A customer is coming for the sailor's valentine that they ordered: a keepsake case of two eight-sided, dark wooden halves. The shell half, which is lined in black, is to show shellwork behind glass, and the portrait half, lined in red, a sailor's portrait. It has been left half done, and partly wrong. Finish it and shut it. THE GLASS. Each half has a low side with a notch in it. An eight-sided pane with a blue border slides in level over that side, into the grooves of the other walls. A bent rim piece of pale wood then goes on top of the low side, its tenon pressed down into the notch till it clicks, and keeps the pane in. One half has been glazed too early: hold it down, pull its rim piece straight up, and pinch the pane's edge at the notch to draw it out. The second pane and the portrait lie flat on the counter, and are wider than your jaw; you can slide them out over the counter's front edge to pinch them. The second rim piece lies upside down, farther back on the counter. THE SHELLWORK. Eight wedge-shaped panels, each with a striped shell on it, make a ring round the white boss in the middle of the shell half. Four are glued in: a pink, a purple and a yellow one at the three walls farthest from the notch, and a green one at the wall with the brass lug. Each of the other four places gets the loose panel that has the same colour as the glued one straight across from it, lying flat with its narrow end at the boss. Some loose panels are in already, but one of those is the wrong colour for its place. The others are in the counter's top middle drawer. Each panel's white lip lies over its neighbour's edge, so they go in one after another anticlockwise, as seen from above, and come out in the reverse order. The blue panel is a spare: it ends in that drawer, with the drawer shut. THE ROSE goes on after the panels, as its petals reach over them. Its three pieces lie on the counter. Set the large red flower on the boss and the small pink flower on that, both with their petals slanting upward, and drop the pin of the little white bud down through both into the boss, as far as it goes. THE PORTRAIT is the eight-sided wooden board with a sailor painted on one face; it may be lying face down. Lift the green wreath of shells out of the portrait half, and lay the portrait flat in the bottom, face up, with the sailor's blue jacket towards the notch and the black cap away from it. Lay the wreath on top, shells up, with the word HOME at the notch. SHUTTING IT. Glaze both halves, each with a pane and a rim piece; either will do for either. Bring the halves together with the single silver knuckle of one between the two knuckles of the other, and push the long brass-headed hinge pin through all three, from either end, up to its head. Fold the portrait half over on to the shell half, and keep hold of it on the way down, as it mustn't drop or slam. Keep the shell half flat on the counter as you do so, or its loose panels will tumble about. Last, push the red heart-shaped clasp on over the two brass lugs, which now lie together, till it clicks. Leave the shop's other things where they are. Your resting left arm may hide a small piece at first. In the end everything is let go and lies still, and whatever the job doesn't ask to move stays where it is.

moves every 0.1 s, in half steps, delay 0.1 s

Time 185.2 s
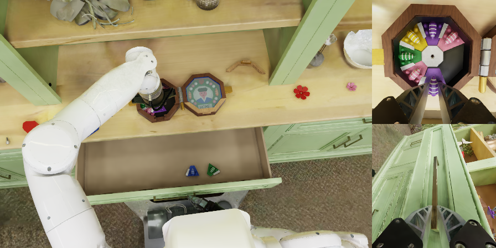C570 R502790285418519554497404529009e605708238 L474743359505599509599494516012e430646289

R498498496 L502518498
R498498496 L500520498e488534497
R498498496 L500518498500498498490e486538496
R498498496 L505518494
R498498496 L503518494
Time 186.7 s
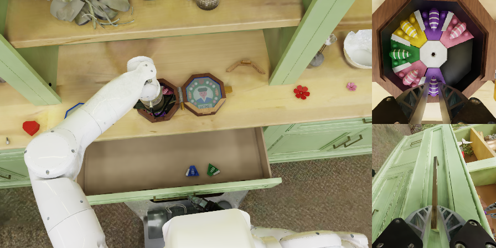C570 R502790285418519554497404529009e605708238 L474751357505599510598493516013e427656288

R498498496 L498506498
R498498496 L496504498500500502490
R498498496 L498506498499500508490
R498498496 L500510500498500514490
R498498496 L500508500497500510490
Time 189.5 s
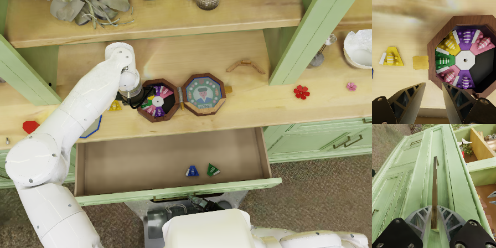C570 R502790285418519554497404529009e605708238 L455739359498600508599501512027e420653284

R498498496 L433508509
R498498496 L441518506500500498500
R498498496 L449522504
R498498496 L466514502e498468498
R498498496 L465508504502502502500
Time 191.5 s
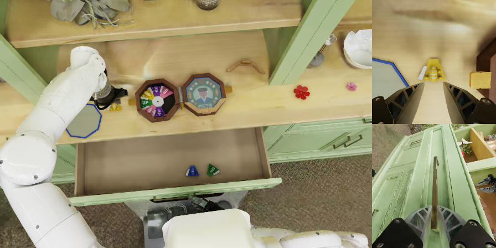C570 R502790285418519554497404529009e605708238 L432747361499600509599500511029e419645283

R498498496
R498498496
R498498496
R498498496
R498498496 L499510508498502502500
R498498496 L498518514
R498498496 L494520515
R498498496 L493514505
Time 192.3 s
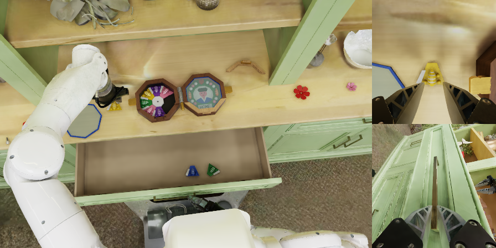C570 R502790285418519554497404529009e605708238 L432748364500600509600500510029e422645285

R498498496 L496514502
R498498496 L498516502
R498498496 L498520500e513498507
R498498496 L500518500e515496508
R498498496 L496510502
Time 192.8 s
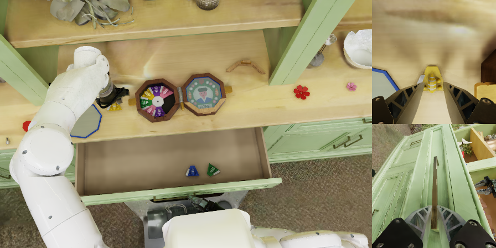C570 R502790285418519554497404529009e605708238 L432752364499600508600500510029e425646287

R498498496 L498506502
R498498496 L498510500
R498498496 L498510500500500500471
R498498496 L498506500500500500471e508496503
R498498496 L498502500500500500485e508494503
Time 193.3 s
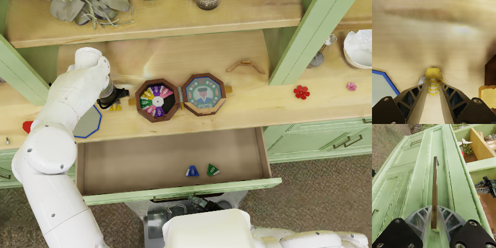C570 R502790285418519554497404529009e605708238 L431753365499600508600500510014e427646288

R498498496 L498502500500502500488
R498498496 L500504500500500500488
R498498496 L498504498500500502488
R498498496
R498498496
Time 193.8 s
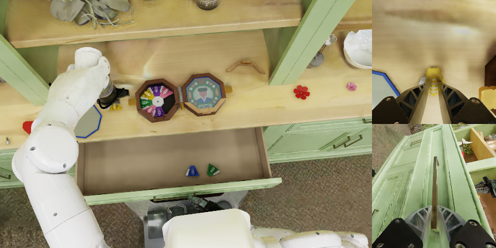C570 R502790285418519554497404529009e605708238 L431753365499600509600500510013e427645288

R498498496
R498498496
R498498496
R498498496
R498498496
R498498496
R498498496 L500470498
R498498496 L500440498
R498498496 L526430505502486498490
R498498496 L552442502502474498490
R498498496 L585460497502464498490
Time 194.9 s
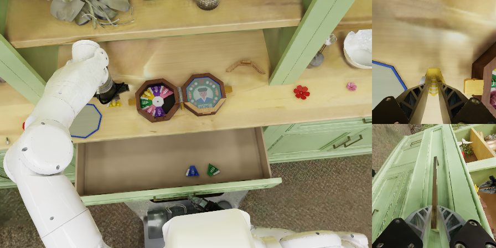C570 R502790285418519554497404529009e605708238 L435744364499600509598500517013e427641287

R498498496 L605472497502454496490
R498498496 L630488492501448490490
R498498496 L640496489501440488490e503596512
R498498496 L642504489502446486490e530566519
R498498496 L627514494503454490490
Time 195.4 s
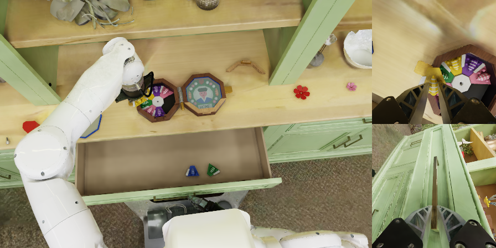C570 R502790285418519554497404529009e605708238 L460739364496599510580497560012e426651288

R498498496 L599518495500464496490
R498498496 L581518495500472498490e544540517
R498498496 L550514499500480498490e529544509
R498498496 L539510496500488496490
R498498496 L516504502500492498490
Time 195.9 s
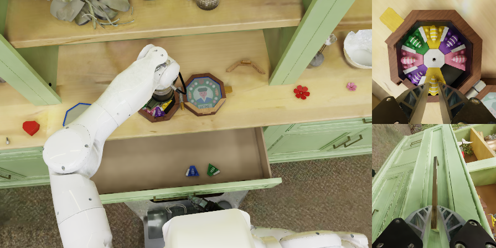C570 R502790285418519554497404529009e605708238 L480743363496599510560494580012e436660292

R498498496 L508500501
R498498496
R498498496
R498498496
R498498496
R498498496
R498498496
R498498496 L500506500
R498498496 L500512500
R498498496 L500516498
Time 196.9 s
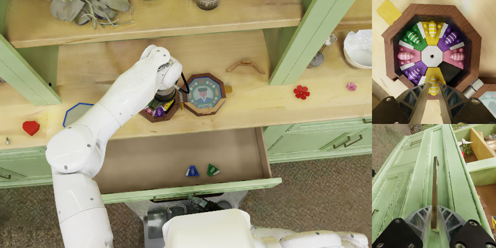C570 R502790285418519554497404529009e605708238 L481744363497599510558494581013e437661292

R498498496 L500518498502502500490e498528496
R498498496 L500516498e498530496
R498498496 L505518492
R498498496 L502514496
R498498496 L502516498
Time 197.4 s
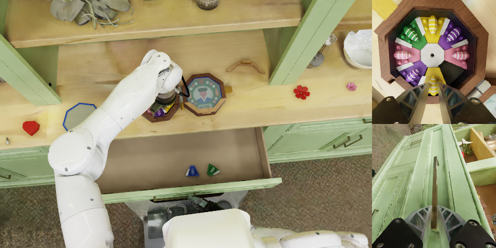C570 R502790285418519554497404529009e605708238 L482747363497599511559493581013e437665291

R498498496 L500510500
R498498496 L502512498
R498498496 L504512498
R498498496 L502512496
R498498496 L500512498e504518498
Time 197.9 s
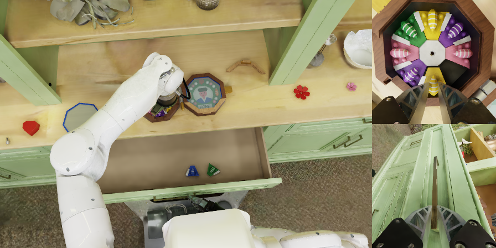C570 R502790285418519554497404529009e605708238 L483750362497599511559493581013e437667291

R498498496 L500514500e504518498
R498498496 L504512496
R498498496 L500504500
R498498496 L498502498498500502490
R498498496 L496502496
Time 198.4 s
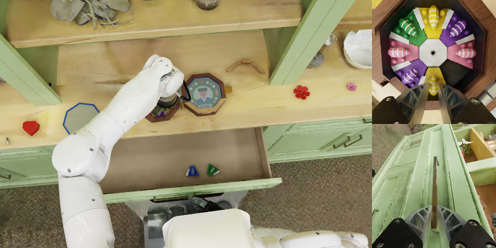C570 R502790285418519554497404529009e605708238 L483752362497599511559493581013e438669291

R498498496 L496502496
R498498496 L498506498493500505490
R498498496 L500508500489500509490
R498498496 L500506500493500507490
R498498496 L500504500
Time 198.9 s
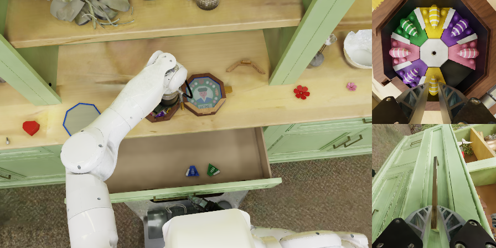C570 R502790285418519554497404529009e605708238 L483752362493600506559499581013e442668292

R498498496 L500504500
R498498496 L498504500
R498498496 L498504500
R498498496 L500504500
R498498496 L500504500
R498498496 L498504500
R498498496 L498504500500502500514
R498498496 L500504500500502500511
R498498496 L498504500500500500508
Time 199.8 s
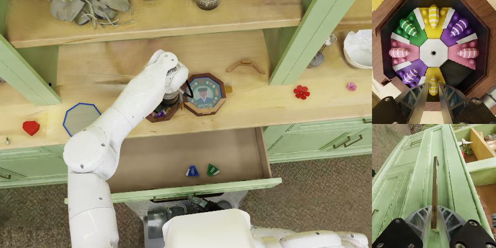C570 R502790285418519554497404529009e605708238 L483752362493600505559500581018e444668293

R498498496
R498498496
R498498496
R498498496 L500464500
R498498496 L500428498
R498498496 L517424488500516500500
R498498496 L531446471498530502500
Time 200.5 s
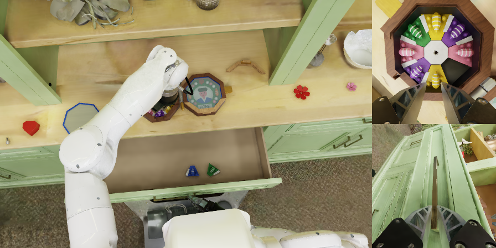C570 R502790285418519554497404529009e605708238 L483745361493600505561501580022e442665293

R498498496 L546472449494546501500
R498498496 L551482437494556503500
R498498496 L554492431493560505500
R498498496 L556494434493560505500
R498498496 L558496432493560505506
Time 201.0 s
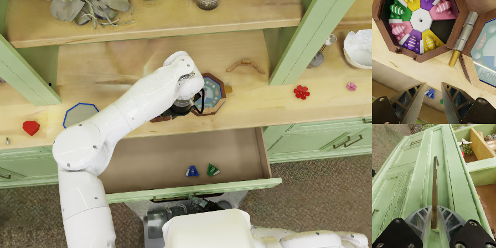C570 R502790285418519554497404529009e605708238 L495740346492600502589506545022e441659294

R498498496 L558496432494560503506
R498498496 L558496432492560503505
R498498496 L556498432492560503500
R498498496 L556506434493560505500
R498498496 L556516434493558505500e542486507
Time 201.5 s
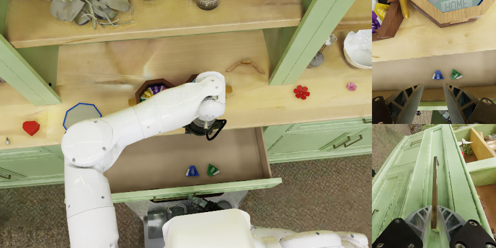C570 R502790285418519554497404529009e605708238 L510740329490600499599510492029e447656295

R498498496 L555540436494556503500
R498498496 L553558437494554503500
R498498496 L543582442494546503500e550512503
R498498496 L538594448496538502500e552512502
R498498496 L513602471500524504500
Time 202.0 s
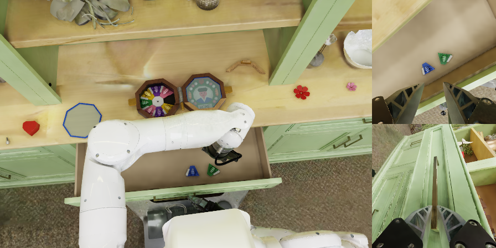C570 R502790285418519554497404529009e605708238 L523754313488599499585510448029e458660296

R498498496 L505608476498514504500
R498498496 L498612482498506502500
R498498496 L496612485e522556486
R498498496 L493596489e522544486
R498498496 L493578493
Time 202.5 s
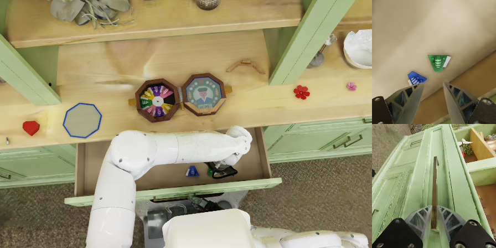C570 R502790285418519554497404529009e605708238 L524781309487599500580510440029e465672294

R498498496 L498550496
R498498496 L498532496
R498498496 L500512500
R498498496 L500504498
R498498496
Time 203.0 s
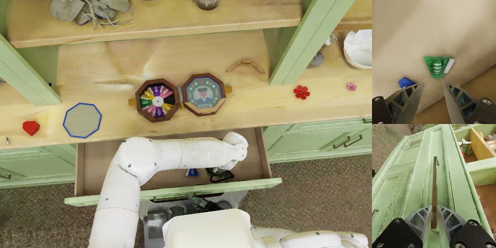C570 R502790285418519554497404529009e605708238 L523791308486599499580511441029e467678292

R498498496
R498498496
R498498496
R498498496
R498498496
R498498496 L507508509
R498498496 L512516515
R498498496 L515516514
R498498496 L509510507
R498498496 L506510505
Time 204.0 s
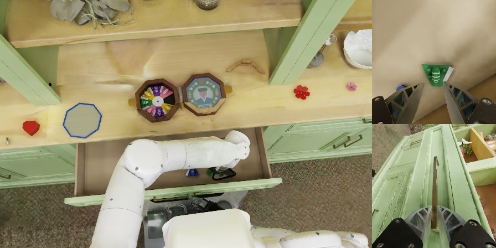C570 R502790285418519554497404529009e605708238 L525793311486599500580511440029e471679291

R498498496 L502514502
R498498496 L502516502e516498498
R498498496 L502516500e516498498
R498498496 L501510506
R498498496 L500508504
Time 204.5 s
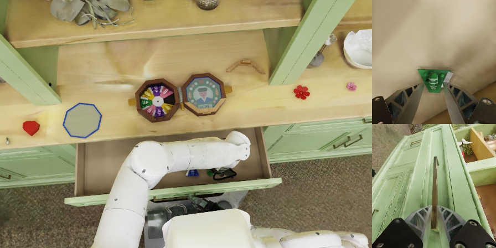C570 R502790285418519554497404529009e605708238 L526797311486599500580511440029e474680290

R498498496 L500508498
R498498496 L500504498498500500471
R498498496 L500502500498500500471
R498498496 L502500500500500500484
R498498496 L502500498500500500488
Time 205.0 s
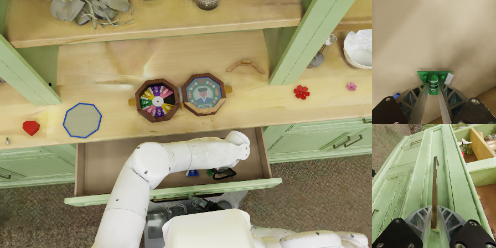C570 R502790285418519554497404529009e605708238 L526798312486599499579511440013e474680290

R498498496 L500502498500500500488
R498498496 L500502500500500500488
R498498496
R498498496
R498498496
R498498496
R498498496
R498498496
R498498496
R498498496
R498498496 L500450498
R498498496 L500398498
R498498496 L503370508
R498498496 L501368510
R498498496 L501370508
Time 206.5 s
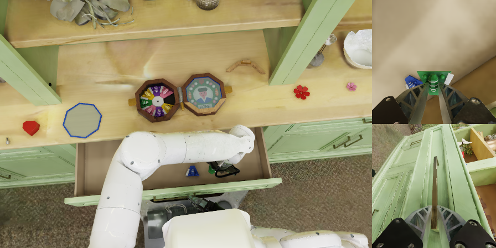C570 R502790285418519554497404529009e605708238 L526779310486599498580510440013e469669294

R498498496 L501370508
R498498496 L501372508
R498498496 L499372510
R498498496 L482398532504510500490
R498498496 L466422553504518500490e481424492
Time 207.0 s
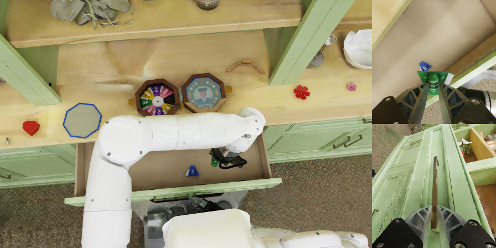C570 R502790285418519554497404529009e605708238 L525748312486599499579510439013e464648296

R498498496 L446454575504524500490e473442493
R498498496 L427472597506528503490
R498498496 L453490561504516502490
R498498496 L433486579505526507490e580376448
R498498496 L403484612507534509490e557414458
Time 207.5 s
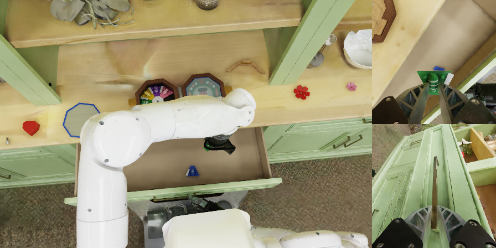C570 R502790285418519554497404529009e605708238 L519741323489599502567509426013e465630293

R498498496 L387484628507540509490e514464483
R498498496 L381484634505544509490e486494498
R498498496 L381488630503544508490
R498498496 L384492624503544508490
R498498496 L393506613501540508490
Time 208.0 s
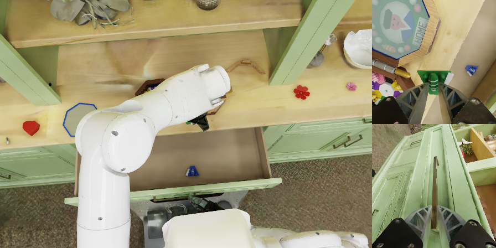C570 R502790285418519554497404529009e605708238 L501739348489599511542515410013e467624290

R498498496 L404512602501532506490e502536514
R498498496 L433518575504524504490
R498498496 L449518559504518504490
R498498496 L470514537500512502490
R498498496 L479508526502508500490
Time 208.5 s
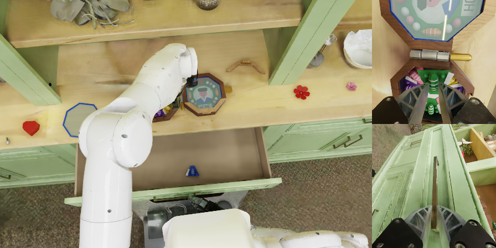C570 R502790285418519554497404529009e605708238 L483743369488598515517517403013e466632293

R498498496 L493504511
R498498496 L496500504
R498498496
R498498496
R498498496
R498498496
R498498496
R498498496
R498498496 L500506502
R498498496 L500512500500502500490
R498498496 L500516498
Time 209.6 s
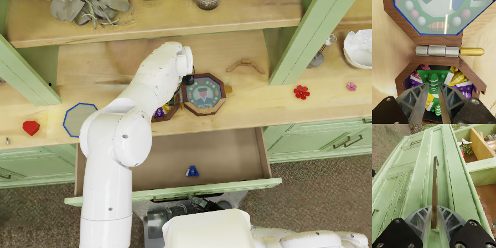C570 R502790285418519554497404529009e605708238 L481744371489598517514518403013e466635294

R498498496 L500516498498504500490
R498498496 L498518498
R498498496 L500518498
R498498496 L504516498500502500490
R498498496 L504516498
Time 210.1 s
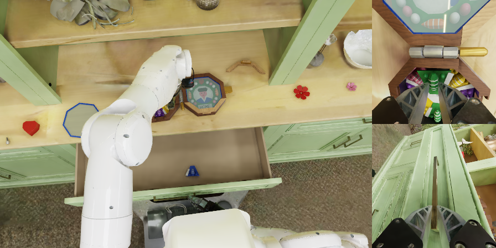C570 R502790285418519554497404529009e605708238 L481748371489598516512517402012e466637295

R498498496 L502512500
R498498496 L504512498
R498498496 L506512501
R498498496 L506510501
R498498496 L504508500
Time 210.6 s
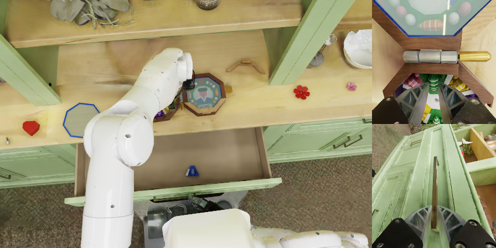C570 R502790285418519554497404529009e605708238 L482750371490598516511517402012e466639295

R498498496 L502508500
R498498496 L500508498e494514503
R498498496 L500508496496500500490e494516503
R498498496 L502508496492500499490
R498498496 L500510500492500499490
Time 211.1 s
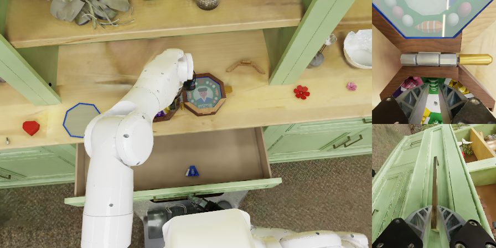C570 R502790285418519554497404529009e605708238 L483752371490598515511516402012e466641295

R498498496 L500510502494500499490
R498498496 L498508502494500499490
R498498496 L498506502
R498498496 L498506502
R498498496 L498504500
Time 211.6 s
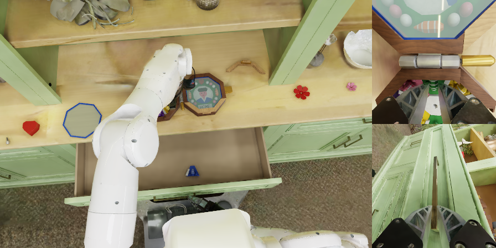C570 R502790285418519554497404529009e605708238 L483753371491599510511511401012e468647296

R498498496 L498504500
R498498496 L498504500
R498498496 L498504500
R498498496 L498504500
R498498496 L498504498
R495498530 L498504498500500500514
R491498563 L498504500500500500511
R490498591 L498468498498498500508
R489498603 L500432500
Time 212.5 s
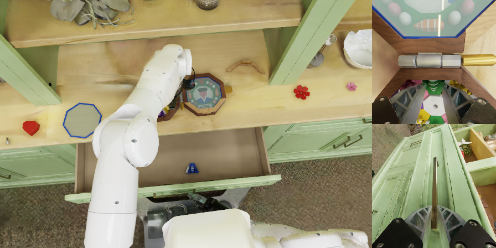C570 R501790290417519553497405530009e604708240 L482752371491599509511510401022e467646296

R489498599 L495428506511488495500
R490498593 L490448501517478490500
R490498593 L481472488520468482500
R490498593 L479484490526460479500
R490498593 L476492483529456477500e372476472
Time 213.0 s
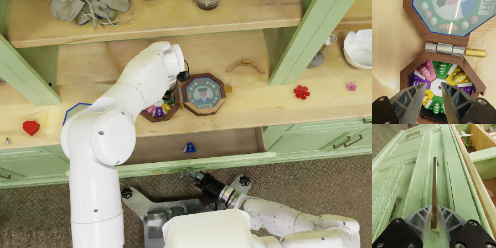C570 R499790312418519553497405530009e600710249 L479741372496597522531522408022e455631292

R490498593 L480492484529458475500e375496468
R490498591 L478494481527458475500
R490498589 L472496481527458477500
R492498578 L466498480527460477500
R493498566 L456500475524462479500
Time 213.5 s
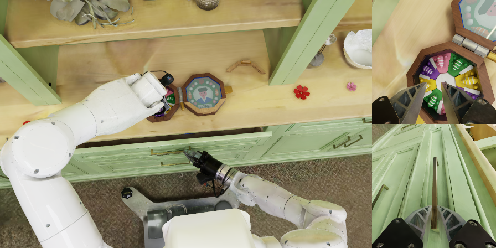C570 R497790332418519553497404529009e593712257 L471739370500588548568535436022e428630284

R495498544 L447500474522464480500
R497498530 L441500471522466482500
R498498516 L429502468520466484500
R499498512 L421506465518468484500
R499498508 L411504466518470484500e431538432
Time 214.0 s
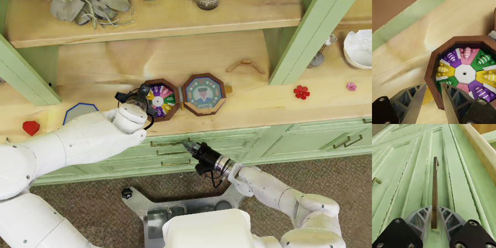C570 R496790339418519554497404529009e590712261 L456737365495575566589533469022e411636273

R499498508 L403504463516472486500e432540422
R499498508 L395504462516474486500
R499498508 L391502462515474488500
R499498506 L390504460513474487505
R500498504 L389500464515476488505
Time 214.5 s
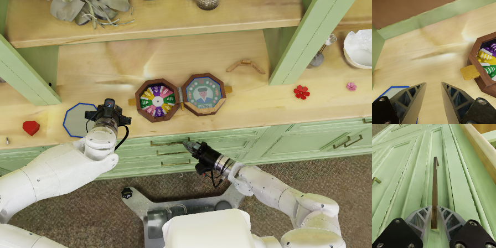C570 R496790340418519554497404529009e589712262 L430738357487564575597524496023e396644253

L389500464515478490500
L390500462513480489500e475540395
L389498464511482491500e483540394
L381500463509482493500
L383500463507486493500
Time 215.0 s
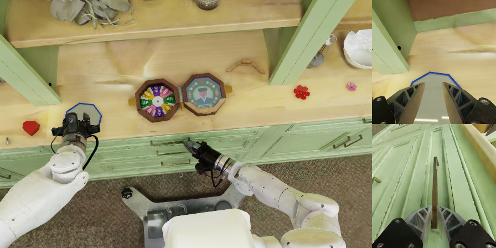C570 R496790340418519554497404529009e589712262 L403738348479556580598515514026e389653228

L383500463507488495500
L381496465506488497500
L383496465506488497500
L383494467507488495500
L383494467507490495500
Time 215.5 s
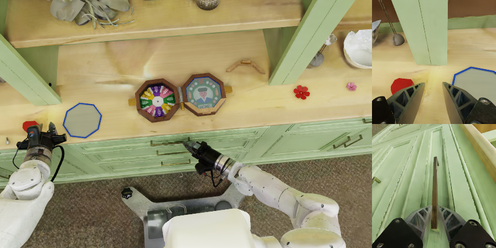C570 R496790340418519554497404529009e589712262 L375738339475554581597510523026e391658211

L383498467508490497500e504494484
L385502465508488497500e500488498
L397526465504488496500
L403536469506488497500
L424546474504490496500
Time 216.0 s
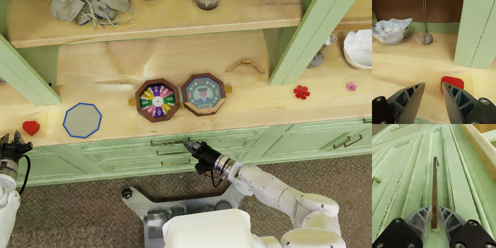C570 R496790340418519554497404529009e589712262 L348740332470548582594503533026e391658208

L440546477502490496500
L465532488
L477522491500498498500
L490508499
L496504500
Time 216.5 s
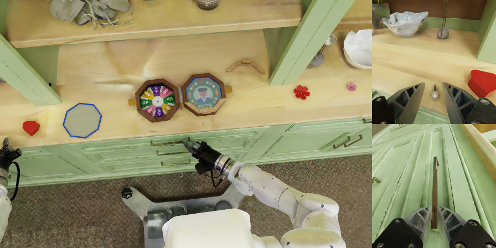C570 R496790340418519554497404529009e589712262 L336747328466547582592500538026e390657217

L502500502
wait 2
R499500506
R499500512
R498500516
R498500514
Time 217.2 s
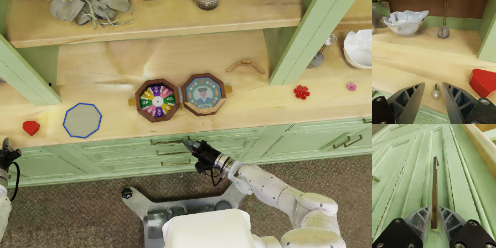C570 R496790342418519554497404529009e589712262 L336748328466547582592500538026e389656218

R498500514
R498500514
R499500510
R500500500
R500500500500500500492
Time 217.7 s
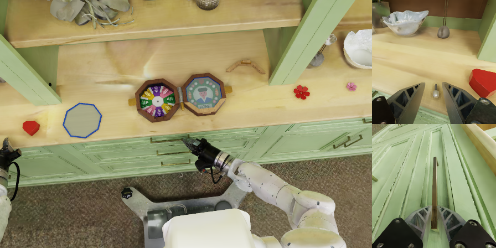C570 R496790343417519553497405530009e587713263 L336748328466547582592500538026e389656218

R500500498
hold
R500500500500500500520
R500500500500500500520
R500502496500500500514
R500500500500500500500
